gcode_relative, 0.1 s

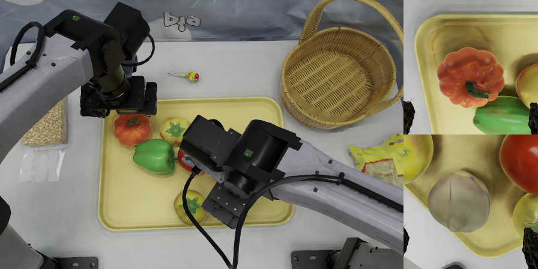R 148 -83 110, -1 -2 -100, 81 -59 0, 94. L 316 136 109, 0 0 -100, 0 -100 0, 94. Camera 55 -7 721, 32 -2 -95, -3 -100 1

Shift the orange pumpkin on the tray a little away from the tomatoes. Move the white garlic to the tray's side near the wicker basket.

T1 G91 G1 X-0.4 Y0.9 Z-2.5
T2 G91 G1 X0.0 Y-0.1 Z-2.1
